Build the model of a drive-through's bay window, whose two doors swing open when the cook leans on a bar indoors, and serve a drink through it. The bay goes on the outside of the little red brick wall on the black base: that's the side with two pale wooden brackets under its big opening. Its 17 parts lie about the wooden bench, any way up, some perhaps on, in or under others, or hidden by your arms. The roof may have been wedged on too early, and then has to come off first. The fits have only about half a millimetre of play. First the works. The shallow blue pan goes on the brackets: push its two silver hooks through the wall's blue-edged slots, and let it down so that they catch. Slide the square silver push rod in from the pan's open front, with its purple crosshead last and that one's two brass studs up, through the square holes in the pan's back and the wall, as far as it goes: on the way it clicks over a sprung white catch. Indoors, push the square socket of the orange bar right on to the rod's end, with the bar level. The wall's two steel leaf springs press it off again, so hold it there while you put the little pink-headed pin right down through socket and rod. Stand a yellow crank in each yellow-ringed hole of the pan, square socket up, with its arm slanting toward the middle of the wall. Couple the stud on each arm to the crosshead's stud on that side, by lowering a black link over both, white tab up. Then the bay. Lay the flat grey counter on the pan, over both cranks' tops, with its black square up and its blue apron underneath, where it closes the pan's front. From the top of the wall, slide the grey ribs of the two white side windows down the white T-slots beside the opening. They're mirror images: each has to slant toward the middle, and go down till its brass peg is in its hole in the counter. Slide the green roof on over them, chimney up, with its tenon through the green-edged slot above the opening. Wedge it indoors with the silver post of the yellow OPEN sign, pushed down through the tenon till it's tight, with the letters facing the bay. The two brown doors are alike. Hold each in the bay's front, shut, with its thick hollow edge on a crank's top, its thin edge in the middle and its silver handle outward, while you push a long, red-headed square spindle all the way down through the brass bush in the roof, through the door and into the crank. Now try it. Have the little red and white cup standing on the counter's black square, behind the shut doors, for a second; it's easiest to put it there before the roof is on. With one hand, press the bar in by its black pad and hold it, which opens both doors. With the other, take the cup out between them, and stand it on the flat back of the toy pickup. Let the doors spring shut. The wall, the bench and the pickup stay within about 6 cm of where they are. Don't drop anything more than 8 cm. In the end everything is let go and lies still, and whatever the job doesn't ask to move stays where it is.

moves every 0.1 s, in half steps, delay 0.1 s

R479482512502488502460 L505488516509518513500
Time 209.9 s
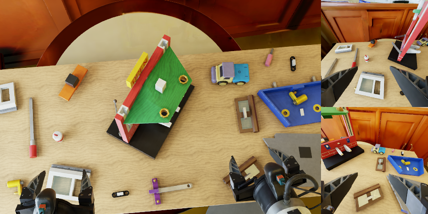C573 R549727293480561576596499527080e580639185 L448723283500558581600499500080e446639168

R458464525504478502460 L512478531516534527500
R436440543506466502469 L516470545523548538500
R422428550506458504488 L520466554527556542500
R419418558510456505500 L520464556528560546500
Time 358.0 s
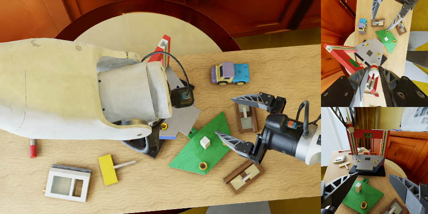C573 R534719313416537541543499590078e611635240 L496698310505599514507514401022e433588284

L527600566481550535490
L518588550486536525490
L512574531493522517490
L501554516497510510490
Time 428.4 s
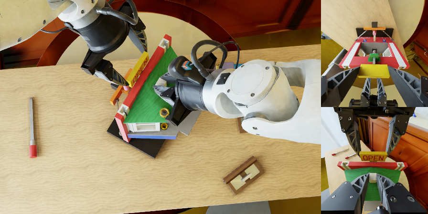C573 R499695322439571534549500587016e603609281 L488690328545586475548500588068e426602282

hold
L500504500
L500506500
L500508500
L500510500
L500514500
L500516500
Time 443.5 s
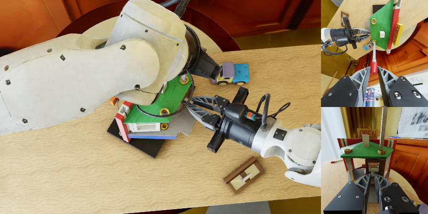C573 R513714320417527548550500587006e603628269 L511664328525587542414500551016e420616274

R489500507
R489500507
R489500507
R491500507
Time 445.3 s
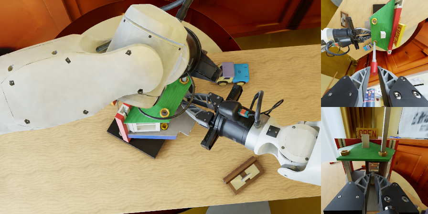C573 R510715321416527548550500587006e602630269 L512666328526587542414500552016e419614275

L498514498
L498512498e498492502
L498512498e498490504
L498512498
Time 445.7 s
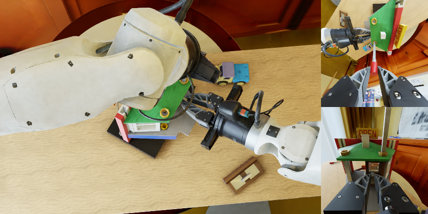C573 R510715321416527548550500587006e602630269 L512668328525587543414500551016e419613275

L498512498
L498512498
L498512498
L498512498
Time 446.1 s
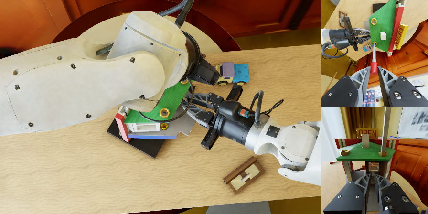C573 R510715321416527548550500587006e602630269 L512670328525587543414500552016e419613275

L498508498
L498506498
L498504498
L498504498
L498504498
L498504498
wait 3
R500500500500500500514
R500500500500500500505
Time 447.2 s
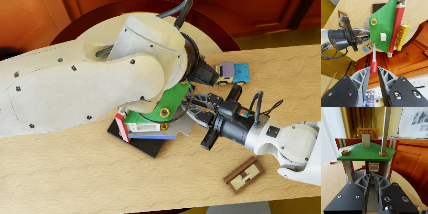C573 R510715321416527548550500587007e602630269 L511670328525587543414500551016e419614275

R500500500
hold
hold
hold
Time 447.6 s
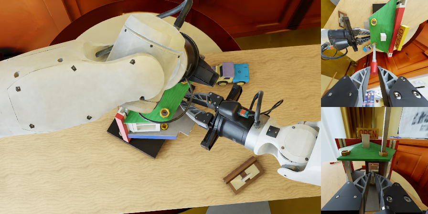C573 R510715321416527548550500587010e602630269 L511670328525587543414500551016e419614275

hold
L500504498500504500490
L500508496500508500490
L500514496500506502490
L500518498
L500520498
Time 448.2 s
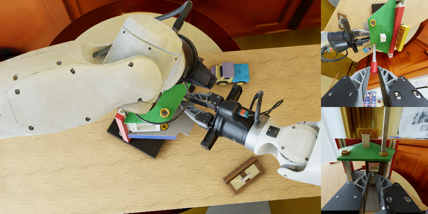C573 R510715321416527548550500587010e602630269 L511672328527587542416500554016e419614274

L498522498e498494502
L498524498e498494502
L498524498
L500524498
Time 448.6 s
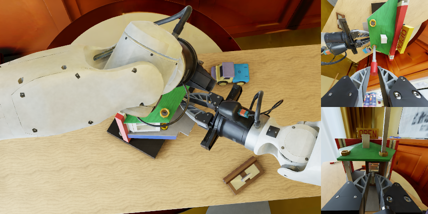C573 R510715321416527548550500587010e602630269 L511675328527587542416500554016e419614274

L500524498
L500520500
L500520500
L500520500
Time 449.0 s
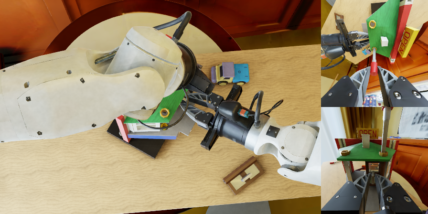C573 R510715321416527548550500587010e602630269 L511680328526587542416499554016e419616274

L500522500
Re503506490 L500522500
Re503506490 L500520500
R502504494 L500520500
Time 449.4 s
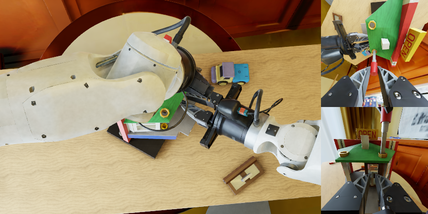C573 R510714322416527548550500587010e602630269 L511683328527587542416500554016e420617274

R502502496 L500522500
L500520500
L500520500
L500520500
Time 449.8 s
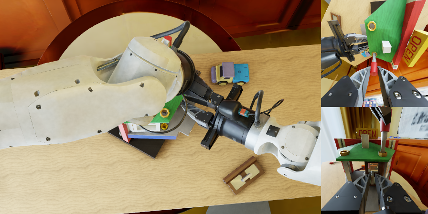C573 R510714321416527548550500587010e602630268 L511687328526587542416500554016e420618273

L500520500
L500520500
L500520500
L500520500
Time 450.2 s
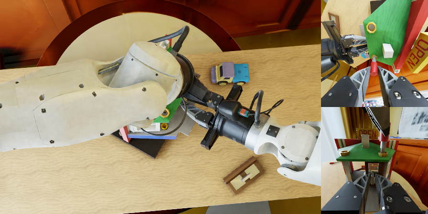C573 R510714321416527548550500587010e602630268 L511691328526587542416500554016e421620273

L500520500
L500512500
L500512500
L500512500
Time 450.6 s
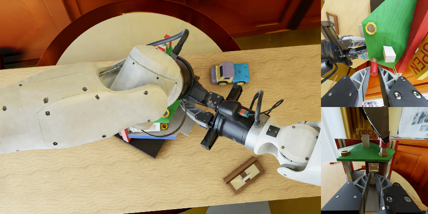C573 R510714321416527548550500587010e602630268 L511693328527587542416500554016e421621273

L500514500
L500510498
L500510498
L500512500
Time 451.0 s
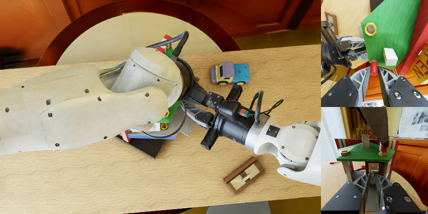C573 R510714321416527548550500587010e602630268 L511695328526587542416500554016e422621273

L500512500
L500508500
L500500500
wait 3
R500500500500500500491 L502498502
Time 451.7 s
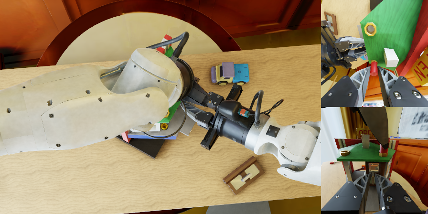C573 R510714321416527548550500587010e602630268 L512696328527587542416499554016e422622273

R500500500500500500491 L502496504
R500500500500500500510 L502498504500500500514
R500500500500500500510 L502498504500500500514
R500500500500500500507 L502496504502500500510
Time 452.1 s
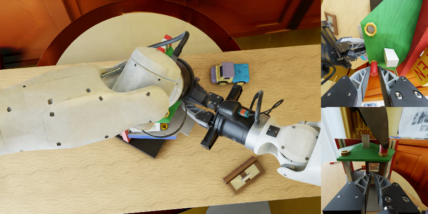C573 R510714321416527548550500587010e602630268 L511696328526587541416500554022e422621273

L502494504
L502494504
L502496504
R508498495 L498486502
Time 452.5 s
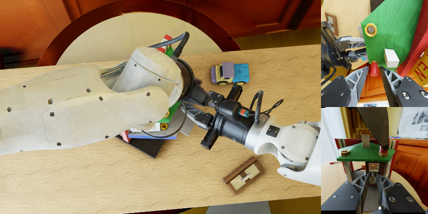C573 R510714321416527548550500587014e603630268 L512696328526587541416500554028e421621273

R517494489 L496478498
R533494483496504500500 L489462489500496494500
R544494475492506499500 L481450484499494490500
R553508468472522496500 L458450475494478473500
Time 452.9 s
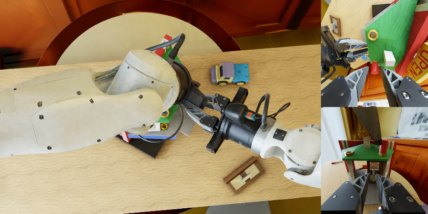C573 R515713318417528548551503586014e606627265 L509691324528587540415504553028e415620268

R555520462454534494500 L441452465490462455500
R552524454442540493500 L422464452482450444505
R554530456436546493500 L418466447479446438505
R549528458436548493500 L412474449479444436500
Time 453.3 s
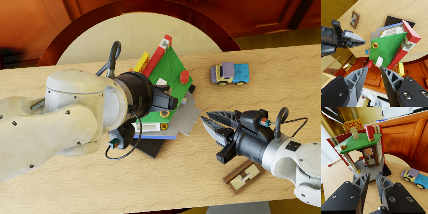C573 R524718310432550554571527565014e612622261 L497683316545579542411538525031e400617252

R547528458436548493500 L408480451479444438500
R545526459436548495500 L399506454477444440500
R545526459438550495500 L393528461475442440500
R543524463440554497500 L385550463473442442500
